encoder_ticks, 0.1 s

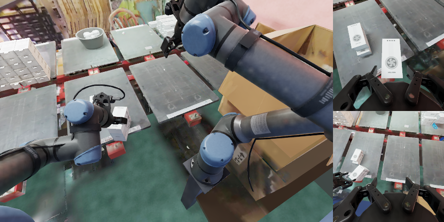R joints -72 -54 -113 -77 83 15, 374 -357 409, 45 1 -89, 2 -100 0, 87. L joints -112 -89 -136 -15 83 11, 391 -27 138, 41 -29 -87, -58 -82 0, 88. Camera -121 -2 753, 54 -34 -77, -54 -84 0
1229,1429,763,1174,2990,2215,87,775,1035,501,1873,2997,2173,88

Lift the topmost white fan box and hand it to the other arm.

1229,1429,763,1174,2990,2215,87,769,971,505,1933,2999,2168,88
